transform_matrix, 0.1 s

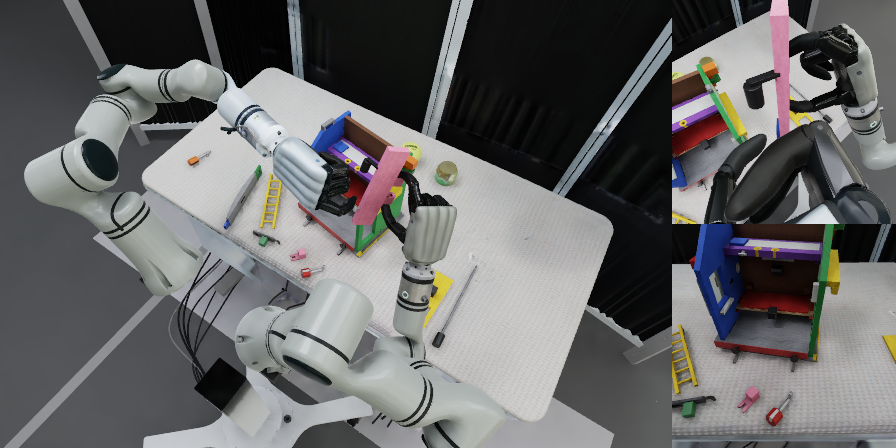R 307 -157 376, 21 97 8, 30 -15 94, 63, tips -20 86 122, -33 139 136, -29 87 77, -41 86 60, -60 81 54. L 249 -103 398, 49 -47 -74, -65 -76 5, 31, tips 17 93 114, 42 118 138, 36 84 80, 48 85 63, 64 81 53. Camera -136 -338 976, 46 31 -83, 57 -82 0
right matrix: -0.930 0.299 0.214 0.307 0.177 -0.146 0.973 -0.157 0.322 0.943 0.083 0.376; gripper: 0.063; thumb: -0.020 0.086 0.122; index: -0.033 0.139 0.136; middle: -0.029 0.087 0.077; ring: -0.041 0.086 0.060; little: -0.060 0.081 0.054
left matrix: 0.581 -0.651 0.488 0.249 -0.453 -0.757 -0.471 -0.103 0.676 0.053 -0.735 0.398; gripper: 0.031; thumb: 0.017 0.093 0.114; index: 0.042 0.118 0.138; middle: 0.036 0.084 0.080; ring: 0.048 0.085 0.063; little: 0.064 0.081 0.053

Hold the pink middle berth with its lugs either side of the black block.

right matrix: -0.940 0.279 0.195 0.304 0.162 -0.139 0.977 -0.153 0.300 0.950 0.086 0.380; gripper: 0.017; index: -0.033 0.138 0.137
left matrix: 0.582 -0.650 0.489 0.252 -0.451 -0.758 -0.471 -0.106 0.677 0.053 -0.734 0.396; gripper: 0.029
